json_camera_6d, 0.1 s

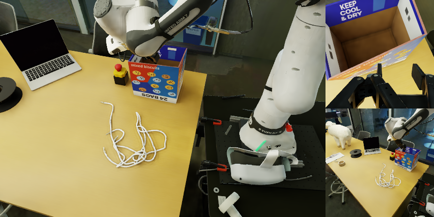R -50 -207 900, 34 21 92, 81 43 -40, 51. Camera 839, 0 -62 -78
{"arm": {"position": [-0.050, -0.207, 0.900], "rotation": [0.477, -0.879, 0.024, 0.811, 0.429, -0.399], "gripper": 0.051}}

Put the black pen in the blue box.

{"arm": {"position": [0.047, -0.197, 0.897], "rotation": [0.587, -0.809, -0.033, 0.714, 0.537, -0.448], "gripper": 0.050}}
